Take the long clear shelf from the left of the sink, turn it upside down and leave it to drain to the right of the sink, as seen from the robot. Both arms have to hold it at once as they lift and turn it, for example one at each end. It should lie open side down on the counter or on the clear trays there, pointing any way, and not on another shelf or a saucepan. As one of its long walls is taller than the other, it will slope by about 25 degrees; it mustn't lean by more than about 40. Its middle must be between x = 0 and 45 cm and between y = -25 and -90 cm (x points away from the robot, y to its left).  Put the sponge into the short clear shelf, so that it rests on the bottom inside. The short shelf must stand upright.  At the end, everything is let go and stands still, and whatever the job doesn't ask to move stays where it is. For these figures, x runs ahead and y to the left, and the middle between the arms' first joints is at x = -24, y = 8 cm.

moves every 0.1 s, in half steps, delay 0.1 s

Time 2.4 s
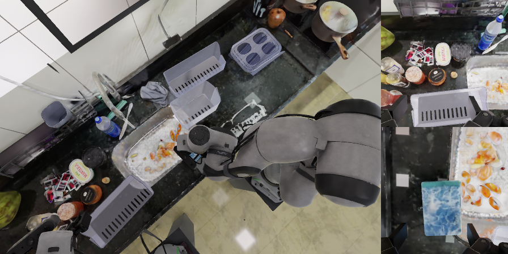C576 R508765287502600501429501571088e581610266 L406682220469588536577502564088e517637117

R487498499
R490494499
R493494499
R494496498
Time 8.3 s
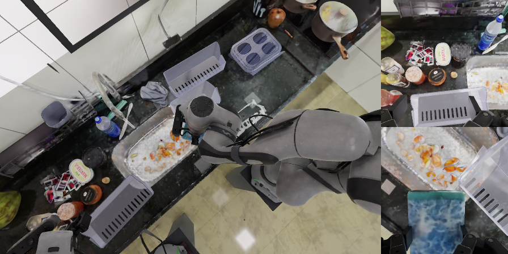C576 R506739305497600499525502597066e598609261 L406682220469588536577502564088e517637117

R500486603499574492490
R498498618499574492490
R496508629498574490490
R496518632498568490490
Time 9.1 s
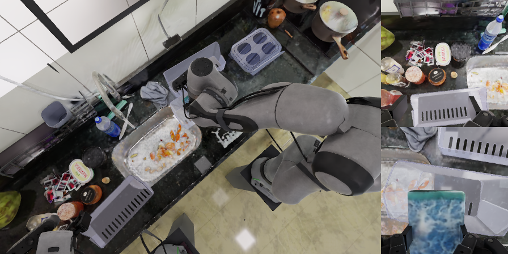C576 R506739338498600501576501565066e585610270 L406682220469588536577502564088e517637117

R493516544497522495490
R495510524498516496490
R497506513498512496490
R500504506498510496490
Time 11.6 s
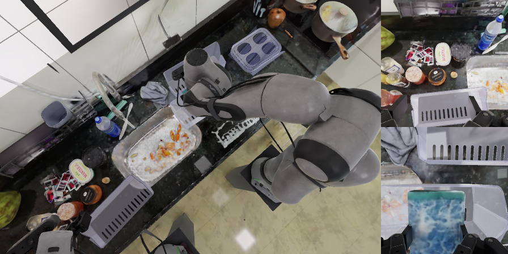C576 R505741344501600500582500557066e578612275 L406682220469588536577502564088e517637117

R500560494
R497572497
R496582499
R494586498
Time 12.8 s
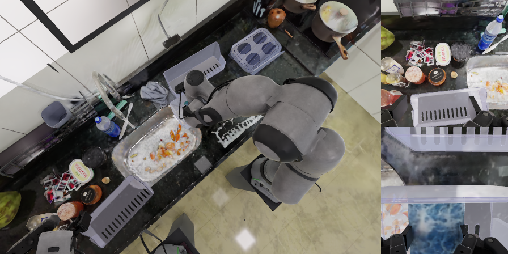C576 R506775342503600500583498556066e559621286 L406682220469588536577502564088e517637117

R495532503500498506490
R493522502500498506490
R492514503499498507520
R490510502499498507520
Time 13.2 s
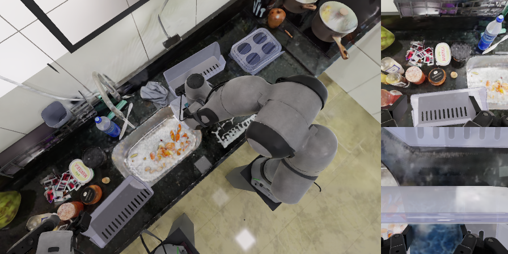C576 R507778342503600500582497556066e556623288 L406682220469588536577502564088e517637117

R490508502499498507520
R492506503499498507513
R493506502499498507505
R493508502499498507500
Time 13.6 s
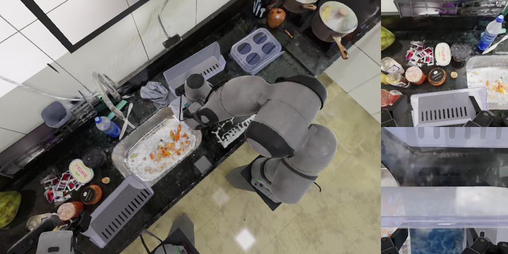C576 R506778342502600500583498556086e556623288 L406682220469588536577502564088e517637117

R496508502
R500506500
hold
hold
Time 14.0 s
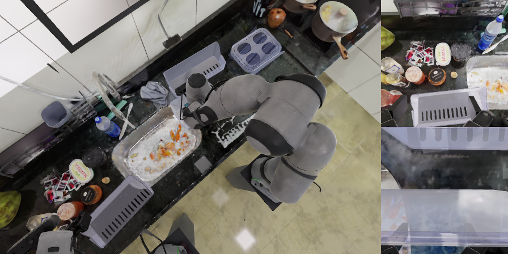C576 R506779342500600500582500557086e556624289 L406682220469588536577502564088e517637117

hold
hold
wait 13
R500480500 L494506492501490496500
R500464500 L488512484501482493500
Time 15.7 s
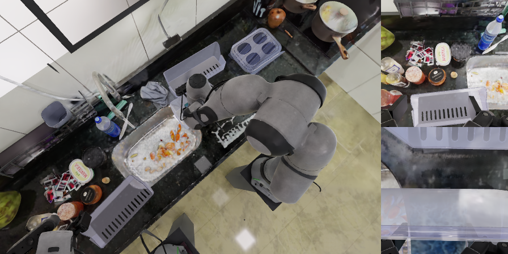C576 R505779342499600500582501557086e557623289 L406682220469588536577501564088e518636118

R500426500 L478522473502466486460
R504394498 L474532466502456480460
R508360497 L471542464501450477460
R511340494 L472548462501446474460
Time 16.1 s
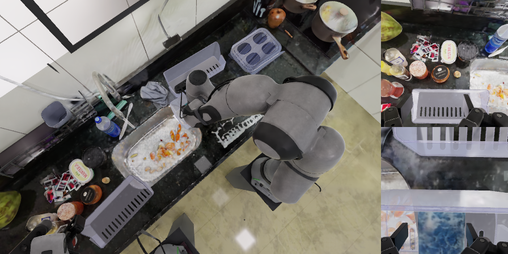C576 R504768343498600500582502558086e564619284 L402686214468589531564496577066e519635122

R512328489498508496500 L473554464502446473460
R511328488497516495500 L472556465502444473460
R491352465494534498500 L474560466504444474460
R468378448490550499500 L474562469503444476463
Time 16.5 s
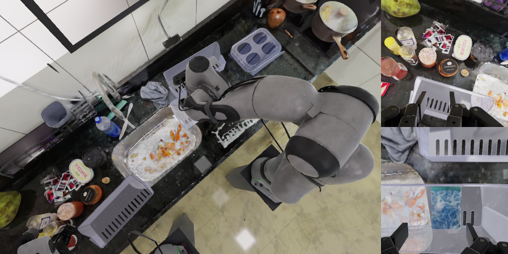C576 R503743340496600498585504553086e577612275 L398694208472593524541488591027e520631129

R439412420489562501500 L473564471503444476473
R417438398485568502500 L471566472504444477483
R407464387479568503480 L468568472504444477493
R409482386472566505480 L468572472504444477500
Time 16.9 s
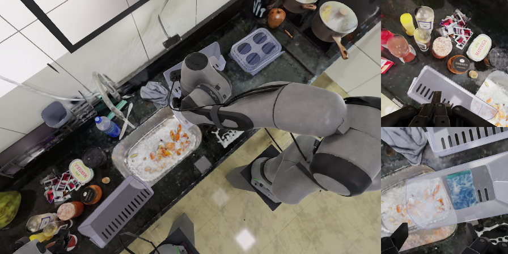C576 R493731327491599494596511525083e585610268 L395703202478596518513484598000e517625137

R413498390465564504483 L467574474504444477500
R418508394461562505492 L469576475504444480500
R418520394459562507500 L469582475504444480500
R416530389458560506500 L469586475503446479500
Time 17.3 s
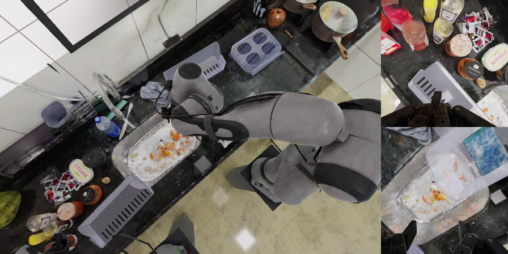C576 R481730309481596479598518492065e583610267 L392714196484598515484483597000e510619145

R412542385459560507500 L470594474503446479500
R410550381459560507500 L469600475503444479500
R409566373459552504500 L470606476504444477500
R410580366456546502500 L471612475504444477500
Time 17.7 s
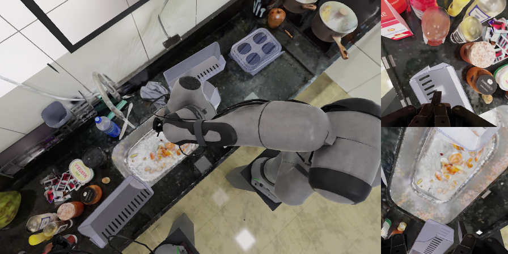C576 R469735290467588466590520462065e578611267 L389727191492599513457485589000e499614152

R412598367456540502500 L473608479503448479500
R412614370459534501500 L473604479503452481500
R417618385463528502500 L475584486502460486500
R417616398468522504500 L475568489502466489500
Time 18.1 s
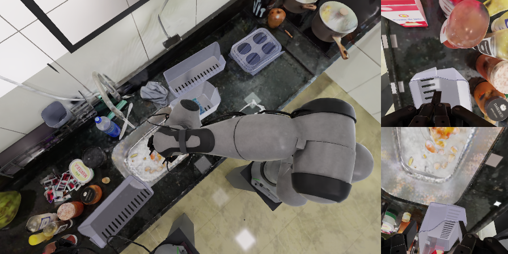C576 R460748269457578455581511442065e566614268 L387742186499599513437489577000e485610157

R422598422476518503500 L476544495502476491500
R429582438480514504500 L477528499501482496500
R441558459486510504500 L479512503501488498500
R450540472490506502500 L480504504502492501500
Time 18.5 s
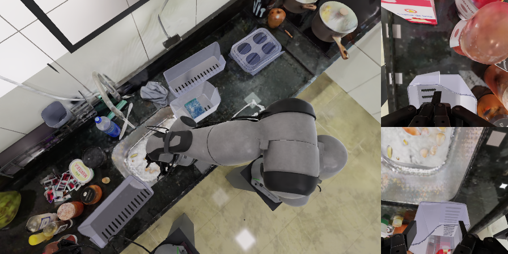C576 R454760258452572450575505434065e554620269 L386749185502599512430493571000e476609159

R459524486493504502500 L483500507503494503500
R465512491 L485498505
R470508492 L488498505
R473506492 L488498505
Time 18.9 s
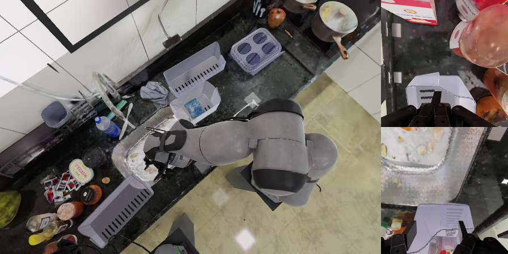C576 R452762257451571450574504433065e550622270 L386749185502599513429492570000e475609160

R475508492 L489498504
R475508492 L492500503
R480510493 L495500503
R486508495
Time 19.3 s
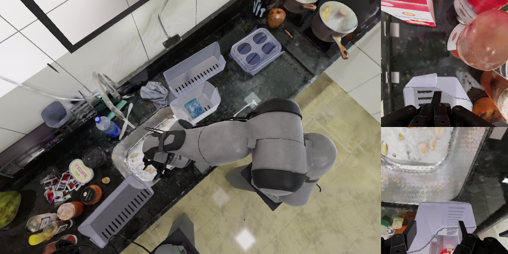C576 R450762256451571449574504433065e549623271 L384748185501599514428491569000e475609160

R491506498
R496502499
hold
R503496500
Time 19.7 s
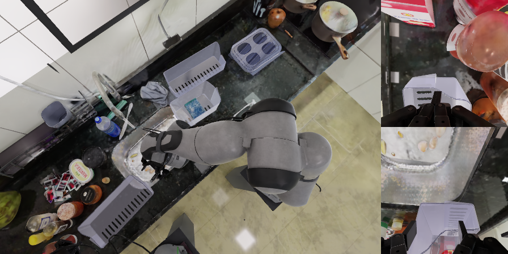C576 R449763256451571449574503433065e547624271 L384749185501599514428491568000e474609160

R504496498
R504496498
R504496498
R506496500
R506496500
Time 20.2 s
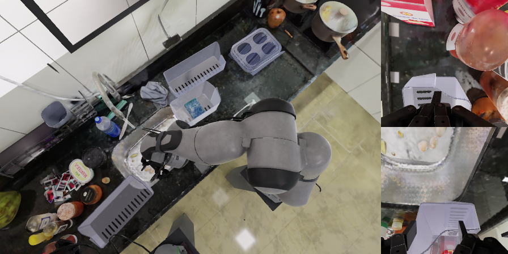C576 R449763256451570449574503433065e547624271 L384749186501599514428491569000e474609160

R506496500
R504496501
R506496500
R506496500
R506496500
R504496501
R503498500
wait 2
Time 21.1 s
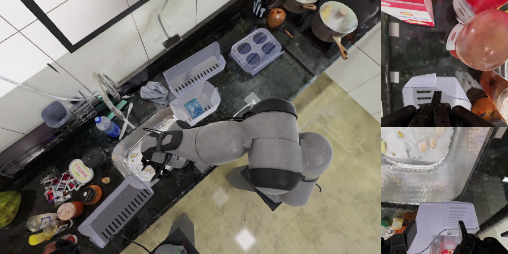C576 R449763256451571449574504433065e548624271 L384748186501599514428491569000e474609160

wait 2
R491522489 L496542499
R482544479 L490582496
R475562470 L493616496
R468576467 L498636493498506496500
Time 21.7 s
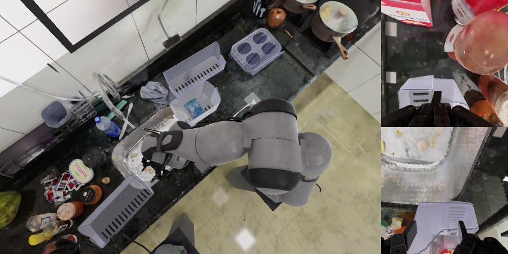C576 R449764254450570449574503433065e546625271 L383754186499599515426489567000e468610162

R460568473 L502618494497508495500
R457556479 L503592497495508496500
R458540484 L500556503497506497500
R460528489 L498528509500506500500
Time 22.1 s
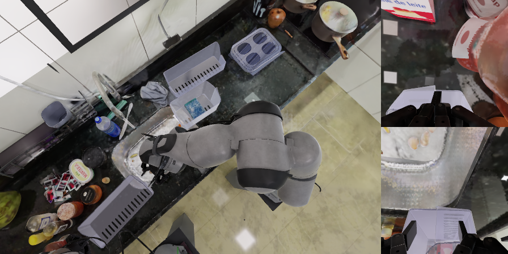C576 R447771249451569447575502433065e541628271 L384769186501599513426492567000e455612166

R463516481 L512514511501508498500
R464508474502500501500 L526508512503508497500
R461502463499500502500 L540510519502510494500
R457500457496500502500 L551512526502510491500
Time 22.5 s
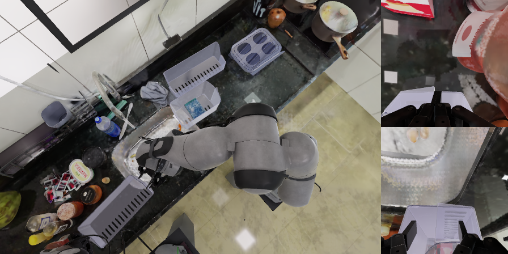C576 R444770246450569447575503434065e540630270 L385770187501599514426492567000e452613167

R451494449493498505500 L563514534503512487500
R442488436489496506500 L577516543503512484500
R442488436489496506500 L577516543503512484500
R442488436489496506500 L577516543503512484500
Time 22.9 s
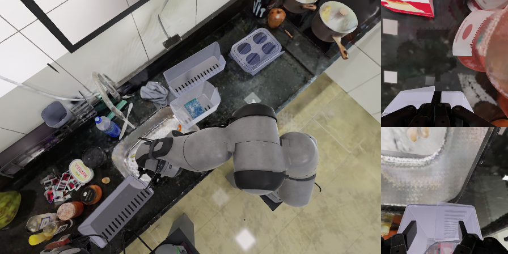C576 R444770246450569448575503434065e540630270 L385770187501599514426492567000e452613167

R442488436489496506500 L577516543503512484500
R442488436489496506500 L577516543503512484500
R442488436489496506500 L577516543503512484500
R442488436489496506500 L577516543503512484500
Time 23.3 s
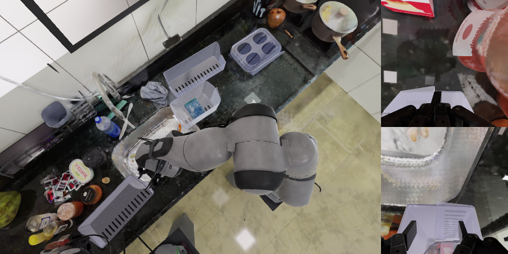C576 R444770246450569448575503434065e540630270 L385770187501599514426491567000e452613167

R442488436489496506500 L577516543503512484500
R442488436489496506500 L577516543503512484500
R443458437489496506500 L575486545503512484500
R443428437489496506500 L574458543503512484500
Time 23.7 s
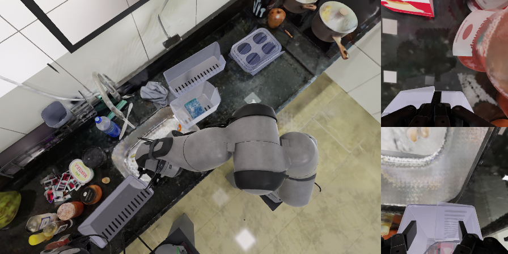C576 R444770246450569448575503434065e540629270 L385770187501599514426491567000e454612167

R452382445487496512500 L579410553511512481500
R461338450486494517500 L587370558521512476500
R479310460483494525500 L605346568536514468500
R495296466478492531500 L620336576546516463500
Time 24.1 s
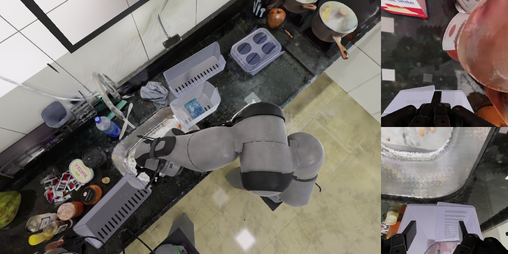C576 R442759249447567449574508433066e547624269 L384756190503598521427487567000e464610162

R508306473477490536500 L633352585553520461500
R516320482479488540500 L639370593560524462500
R519342490480486541500 L641390600563528462500
R521356494480486544500 L639402606566530464500
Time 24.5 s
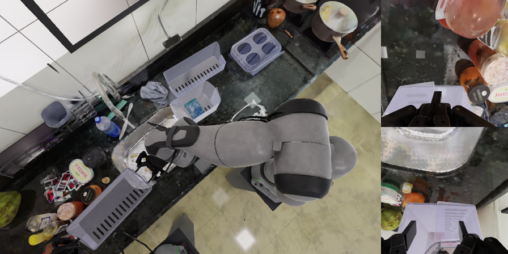C576 R448739255438556445574516434066e563615268 L391735196513589543427479565000e480610154

R524370500482484545500 L638410613567534466500
R529380504485484545500 L637414617567536469500
R535388509489484546500 L640418620568538471500
R539394513490484547500 L643420619568540471500
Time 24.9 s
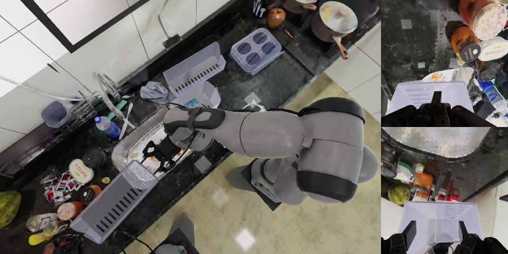C576 R457726264431542441571529436066e575611267 L400724206525572565430467564000e483610150

R547402520493482547500 L648424622569544476500
R551406526495480546500 L653426623568546477500
R559414533497478546500 L659434628568548483500
R565420538502476547500 L664442628566548486500
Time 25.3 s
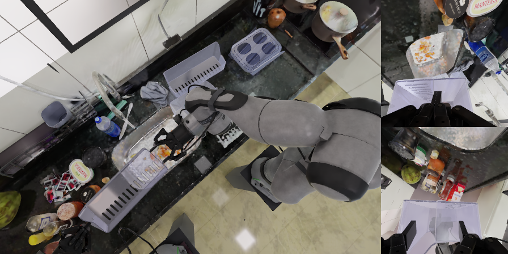C576 R468717275425526439565545439066e582610268 L410715219537549579436452560000e480610149

R572430545505476546500 L672450632566550491500
R578438550507474546500 L677454631565550496500
R583446554510474549500 L683458631564550500500
R583456557512474547500 L686462628562550501500
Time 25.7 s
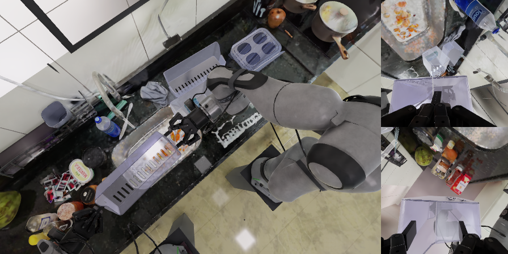C576 R483708289424513436556563446066e585610272 L424709236549528582447435554000e475610151

R582468561514472547500 L688468625561552506500
R581478565514472547500 L691472622560552510500
R580488567516470546500 L693480616559552514500
R580494567517468544500 L694484609558552519500
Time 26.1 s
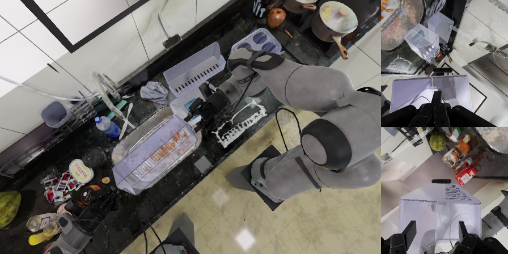C576 R502703303426502432542580457066e586612280 L440705253560511579460419542000e468609157

R578500563520468544500 L694486600557552520500
R578502557519466546500 L691488595556550525500
R577504552520464544500 L686492591554550526500
R580504549518462543500 L684494587553548528500
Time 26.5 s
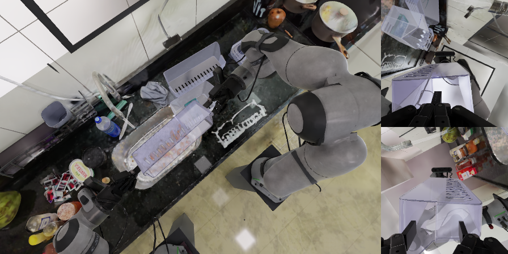C576 R518703317432498427527593473066e583617293 L458704266572502570478406526000e465610166

R582506546520462541500 L680496586553548530500
R584506544520462541500 L679500584553546530500
R584506544521462540500 L676502585553544533500
R585508545521462540500 L674506586552542535500
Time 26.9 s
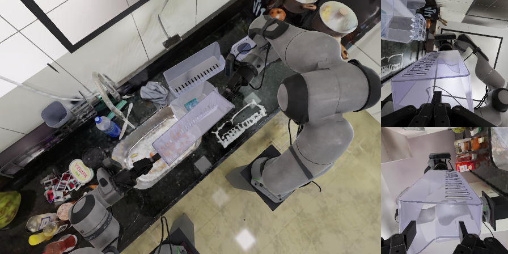C576 R536704328441499419510599492066e582623304 L475704276582501557497400506000e464611174

R587508547522462538500 L675510589549538538500
R587508547524462537500 L672510592548536539500
R588510548524462537500 L671508593547534541500
R587508549527464536500 L669506595547534541500
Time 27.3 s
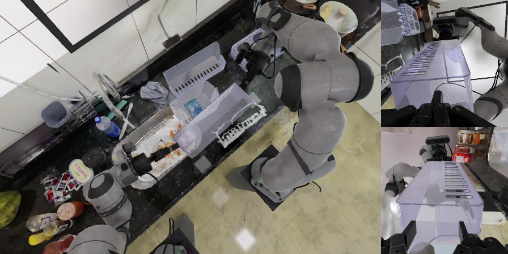C576 R553706338451507413494599512066e584628313 L493706286589508546517403485000e465612180

R587510549525464535500 L670506598547532541500
R586510551526464534500 L670504601547530541500
R587512552526464531500 L670504603545530542500
R586512554526466531500 L672504608545528542500
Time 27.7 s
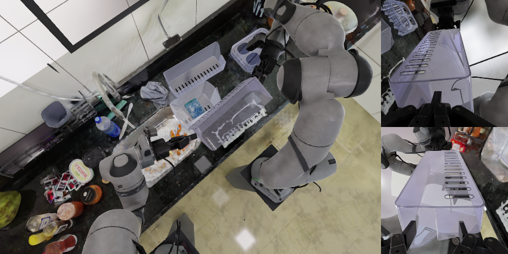C576 R571709348460520411477592531066e588633318 L510709296591522537535414464000e469613184

R587514555527466529500 L672504610543528543500
R584516555529468528500 L670506612541526544500
R583522554530468526500 L672512613537526546500
R580526554531468525500 L671516615536526547500
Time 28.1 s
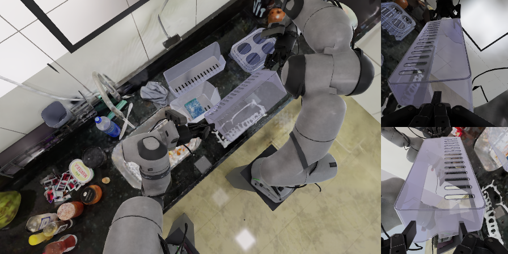C576 R590712359468537413463580547066e593636322 L529712307586539532550433446000e474614190

R579532556533468521500 L670520619533526547500
R577536554534468519500 L668524623530524548500
R575548555535470515500 L666532629524520548500
R573558553535470512500 L665538636520516547500
